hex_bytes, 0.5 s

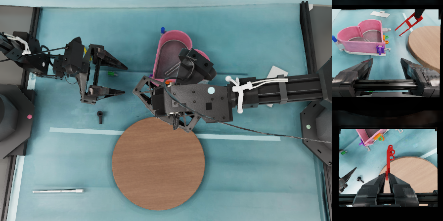R 22 687 205, -5 97 23, 81 17 -55, 6. L -87 745 297, 96 27 -6, -7 2 -100, 64. Camera 815, 4 96 27, 100 -4 0

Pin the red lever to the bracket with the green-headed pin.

701829905821BE3633FFF80780D80A80A7FB7F5006
